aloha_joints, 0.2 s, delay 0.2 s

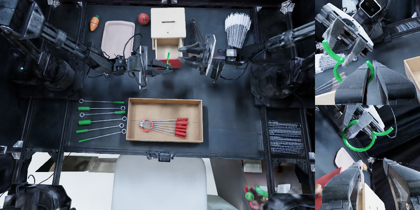R joints -10 -1 60 -12 -62 -56, 40 -45 199, 0 100 2, 46 -2 89, 28. L joints -5 7 50 -10 -55 22, -13 -5 187, 3 -100 -5, -96 -2 -27, 4. Camera -312 20 831, 25 2 -97, 4 -100 -1
[-0.079, 0.125, 0.875, -0.172, -0.968, 0.376, 0.06, -0.181, -0.019, 1.049, -0.215, -1.081, -0.984, 0.44]

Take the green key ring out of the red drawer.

[-0.079, 0.125, 0.875, -0.172, -0.969, 0.376, 0.00, -0.226, 0.031, 1.052, -0.269, -1.162, -0.101, 0.45]
